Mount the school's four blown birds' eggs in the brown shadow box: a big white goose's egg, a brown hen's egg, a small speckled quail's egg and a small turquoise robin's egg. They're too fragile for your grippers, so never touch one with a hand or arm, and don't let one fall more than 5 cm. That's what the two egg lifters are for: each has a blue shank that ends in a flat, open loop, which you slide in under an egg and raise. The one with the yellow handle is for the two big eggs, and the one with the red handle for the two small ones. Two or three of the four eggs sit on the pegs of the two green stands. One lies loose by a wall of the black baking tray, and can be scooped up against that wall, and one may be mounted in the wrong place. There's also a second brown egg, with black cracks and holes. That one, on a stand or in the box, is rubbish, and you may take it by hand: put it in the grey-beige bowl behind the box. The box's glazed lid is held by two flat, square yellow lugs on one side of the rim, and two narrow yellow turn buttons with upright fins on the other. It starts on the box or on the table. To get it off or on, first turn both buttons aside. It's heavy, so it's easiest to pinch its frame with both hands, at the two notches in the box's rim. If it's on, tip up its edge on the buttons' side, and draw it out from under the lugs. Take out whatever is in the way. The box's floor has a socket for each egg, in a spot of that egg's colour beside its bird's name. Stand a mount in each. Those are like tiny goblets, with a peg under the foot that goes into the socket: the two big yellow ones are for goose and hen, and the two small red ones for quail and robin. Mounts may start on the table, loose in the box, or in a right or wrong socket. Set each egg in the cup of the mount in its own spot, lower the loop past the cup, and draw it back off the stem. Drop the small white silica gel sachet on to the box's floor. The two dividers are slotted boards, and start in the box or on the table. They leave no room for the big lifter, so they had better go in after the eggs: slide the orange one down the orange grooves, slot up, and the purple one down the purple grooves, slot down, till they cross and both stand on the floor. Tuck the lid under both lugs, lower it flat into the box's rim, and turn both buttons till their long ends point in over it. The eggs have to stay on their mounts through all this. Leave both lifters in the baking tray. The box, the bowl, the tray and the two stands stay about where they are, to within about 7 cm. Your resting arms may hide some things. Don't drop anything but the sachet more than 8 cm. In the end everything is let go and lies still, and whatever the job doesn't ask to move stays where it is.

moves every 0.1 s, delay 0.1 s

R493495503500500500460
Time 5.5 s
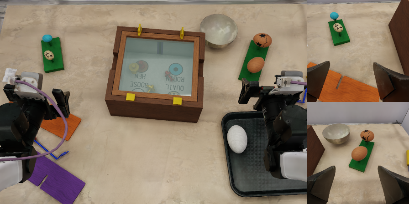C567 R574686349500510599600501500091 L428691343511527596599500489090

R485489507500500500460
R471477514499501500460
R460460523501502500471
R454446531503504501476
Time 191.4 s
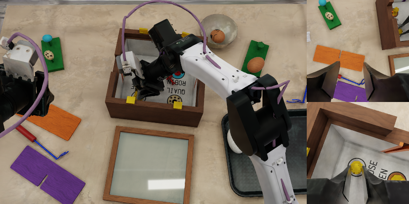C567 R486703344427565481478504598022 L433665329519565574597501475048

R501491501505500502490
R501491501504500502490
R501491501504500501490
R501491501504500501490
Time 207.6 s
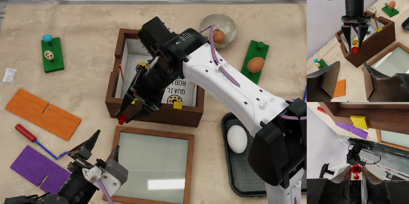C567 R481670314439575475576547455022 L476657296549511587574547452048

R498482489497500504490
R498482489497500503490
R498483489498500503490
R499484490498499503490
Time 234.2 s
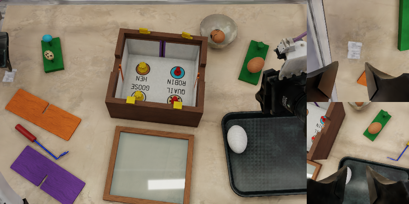C567 R567665329481565574597499526040 L384701366499594534600501499055

L505523503499506499500
L505520504499506499500
L506515503500506499500
L507516501499506499500
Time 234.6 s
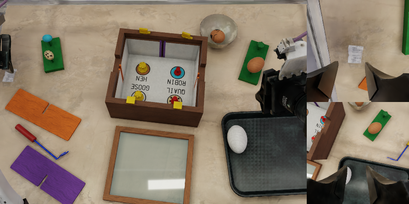C567 R567665329481565574597499526040 L383705368499594534600502498055

L507518501499505498500
L508520500499505498500
L508520499498505498500
L509518498498505498500
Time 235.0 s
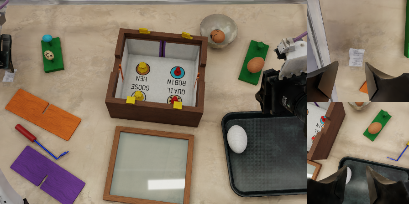C567 R567665329481565574597499526040 L383706369499594535600502497055

L509516497498505498500
L509514497498504498500
L509513496498504497500
L510513495497504497500
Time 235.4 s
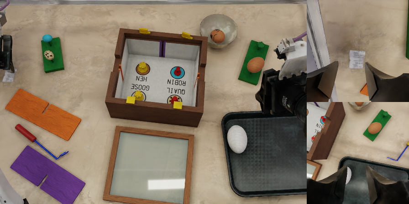C567 R567665329481565574597499526040 L382707369499594535600503496055

L510513495497504497500
L509512495497504498500
L507509496498503498500
L504504499
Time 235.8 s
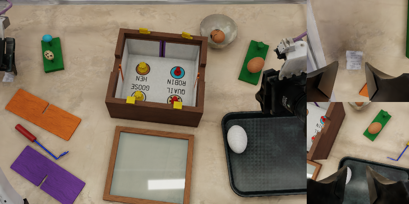C567 R567665329481565574597499526040 L384710368501594533600501494055

hold
L499498501
L498498501
L498498501
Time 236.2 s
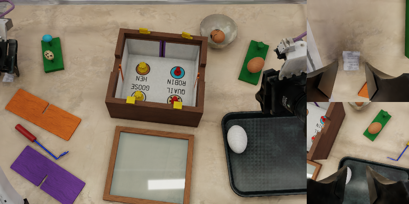C567 R567665329481565574597499526040 L385711368503595533600500492055

L498498501
L498498501
L498498501
L499498501
L499498501
L499499501
L499499501
L499499501
L499499501
L499499501
L499499501
hold
L499501500
L499503500499500500500
L499505499
L500507498
L500509497498500499500
L501509497497500499500
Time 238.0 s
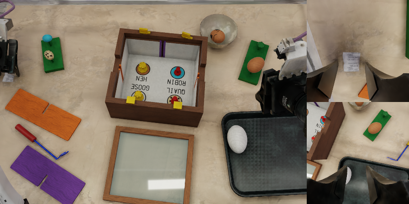C567 R567665329481565574597499526040 L385712368503594533600500492055

L501509496
L501507497
L500505496
L501505496
